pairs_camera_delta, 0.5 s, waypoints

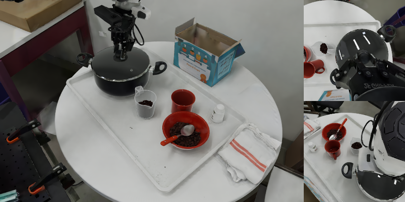R -132 -192 956, -24 79 57, -61 -58 54, 45. Camera 711, 2 -70 -72

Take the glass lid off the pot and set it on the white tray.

position x=-1 y=-40 z=-61 rotation rx=+0.3 ry=+0.3 rz=-0.4 grip=-40
